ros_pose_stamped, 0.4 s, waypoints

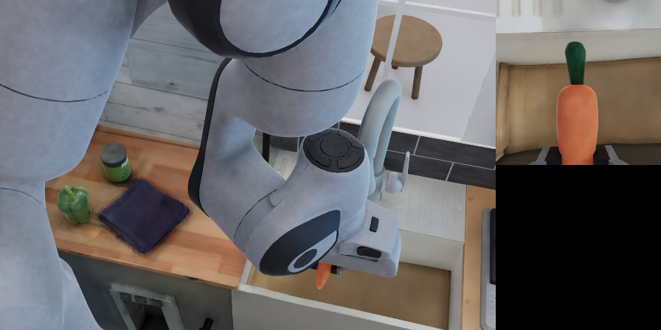R 253 -289 156, 8 -5 -100, -4 -100 4, 20. Camera -229 -294 949, 62 16 -77, 25 -97 0
pose: {position: {x: 0.2532, y: -0.2891, z: 0.1558}, orientation: {x: 0.999, y: -0.019, z: 0.042, w: 0.023}}
gripper: {position: 0.0196}

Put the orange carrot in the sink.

pose: {position: {x: 0.2613, y: -0.2943, z: 0.0857}, orientation: {x: 0.998, y: -0.009, z: 0.055, w: 0.027}}
gripper: {position: 0.0146}
